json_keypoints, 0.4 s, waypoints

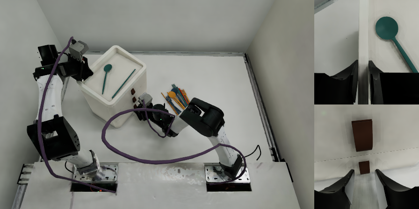R 326 126 48, 65 73 -21, 75 -66 0, 33. L 392 333 266, 71 -48 -52, -55 -83 2, 16. Camera -182 37 964, 50 -1 -87, 0 -100 2
{"right": {"points": [248.2, 38.6, 72.5, 306.2, 144.1, 47.9, 346.0, 108.7, 47.7]}, "left": {"points": [307.6, 390.6, 329.0, 382.3, 318.0, 266.7, 402.2, 347.9, 266.1]}}

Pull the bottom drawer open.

{"right": {"points": [258.0, 51.7, 61.9, 315.6, 155.5, 31.6, 353.2, 122.8, 31.8]}, "left": {"points": [307.2, 391.0, 328.4, 386.6, 324.8, 266.6, 397.6, 341.5, 266.2]}}
